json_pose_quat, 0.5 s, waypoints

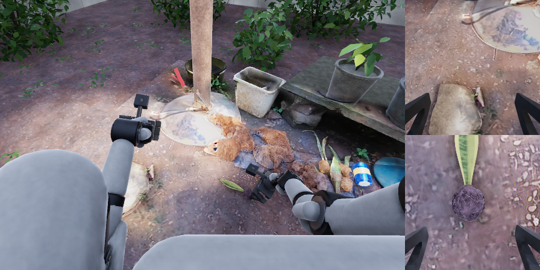R 505 -182 90, 23 31 -92, 82 -58 1, 89. L 592 280 387, 75 12 -65, -1 -98 -20, 89. Base. Camera 66 60 895, 69 0 -72, 0 -100 0
{"right": {"position": [0.505, -0.182, 0.090], "rotation": [0.086, -0.870, -0.452, -0.174], "gripper": 0.089}, "left": {"position": [0.592, 0.280, 0.387], "rotation": [0.090, -0.907, 0.048, -0.409], "gripper": 0.089}, "base": [0.000, 0.000, 0.000]}

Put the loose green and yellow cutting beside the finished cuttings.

{"right": {"position": [0.504, -0.178, 0.086], "rotation": [0.090, -0.867, -0.459, -0.169]}, "left": {"position": [0.592, 0.281, 0.388]}}
